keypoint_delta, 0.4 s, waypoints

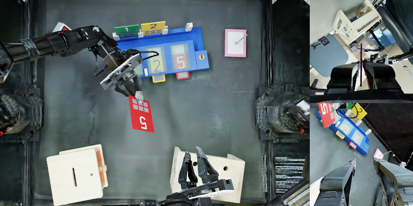R 108 599 -100, -15 42 89, 66 -63 41, 30. L -32 676 39, 59 13 -80, 67 -62 40, 2. Camera 853, 2 100 5, 100 -2 0

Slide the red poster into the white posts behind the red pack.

R388518513504502499498508497 L499501503498503498504497502
